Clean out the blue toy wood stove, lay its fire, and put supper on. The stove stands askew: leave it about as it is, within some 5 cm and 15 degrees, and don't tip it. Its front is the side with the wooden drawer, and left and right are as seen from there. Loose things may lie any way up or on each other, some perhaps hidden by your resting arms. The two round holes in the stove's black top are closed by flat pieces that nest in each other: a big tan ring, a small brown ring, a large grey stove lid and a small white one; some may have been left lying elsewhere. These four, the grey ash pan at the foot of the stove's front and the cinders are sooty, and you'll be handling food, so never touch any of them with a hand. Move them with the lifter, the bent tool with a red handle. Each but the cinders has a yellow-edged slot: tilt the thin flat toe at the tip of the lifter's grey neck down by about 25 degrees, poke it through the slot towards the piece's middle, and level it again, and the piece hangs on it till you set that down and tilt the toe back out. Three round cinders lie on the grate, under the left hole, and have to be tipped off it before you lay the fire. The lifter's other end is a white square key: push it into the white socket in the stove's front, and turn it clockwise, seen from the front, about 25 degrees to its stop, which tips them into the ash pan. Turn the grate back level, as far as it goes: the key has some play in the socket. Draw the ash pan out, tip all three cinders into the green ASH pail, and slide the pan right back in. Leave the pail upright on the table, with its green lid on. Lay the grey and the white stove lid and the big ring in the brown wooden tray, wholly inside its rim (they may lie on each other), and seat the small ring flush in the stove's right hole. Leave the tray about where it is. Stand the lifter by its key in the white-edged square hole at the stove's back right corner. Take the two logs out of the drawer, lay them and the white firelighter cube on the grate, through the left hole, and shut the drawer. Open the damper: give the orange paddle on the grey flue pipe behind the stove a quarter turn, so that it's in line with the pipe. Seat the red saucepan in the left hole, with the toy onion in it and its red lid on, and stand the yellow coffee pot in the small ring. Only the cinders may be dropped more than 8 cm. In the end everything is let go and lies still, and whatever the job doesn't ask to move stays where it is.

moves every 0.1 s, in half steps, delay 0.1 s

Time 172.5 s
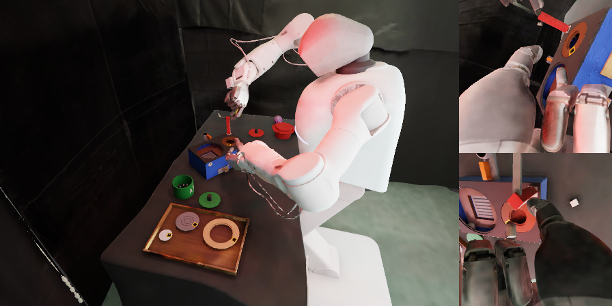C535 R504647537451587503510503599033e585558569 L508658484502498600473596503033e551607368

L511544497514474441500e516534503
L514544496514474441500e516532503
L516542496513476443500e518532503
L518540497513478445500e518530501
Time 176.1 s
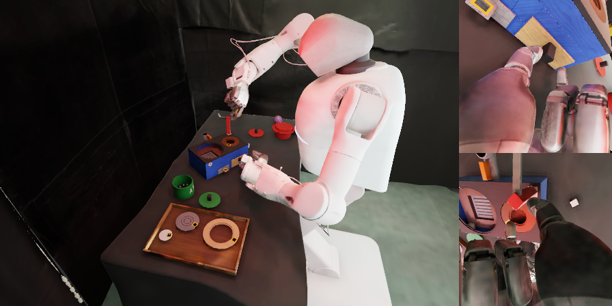C535 R504647537451587503510503599033e585558569 L520687497438517577578500563034e568641383

L496504507e482494505
L493504504
L494504505
L496504505
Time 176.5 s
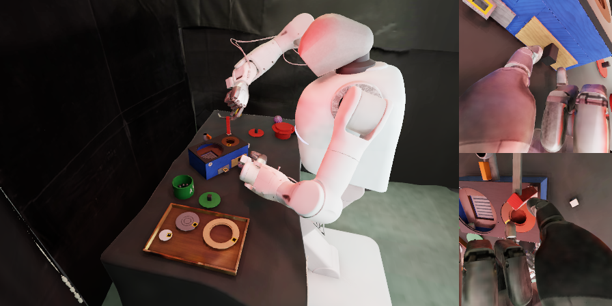C535 R504647537451587503510503599033e585558569 L519688498438517577578500563034e566640384

L499502504
L499502504
L496504505
L496502505
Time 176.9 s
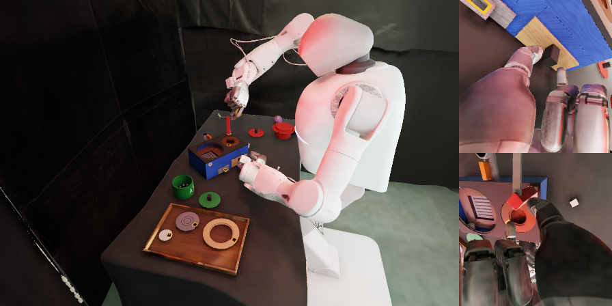C535 R504647537451587503510503599033e585558569 L518689498438517577578500563034e565641385

L496502505
L496504505e486494504
L499502504e487494502
L495502503
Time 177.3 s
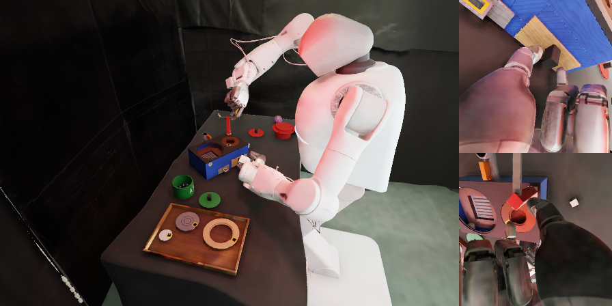C535 R504647537451587503510503599033e585558569 L518689500438517577578500563034e564641387

L496504505
L498502506
L499502502500502500465
L500500500499502502465
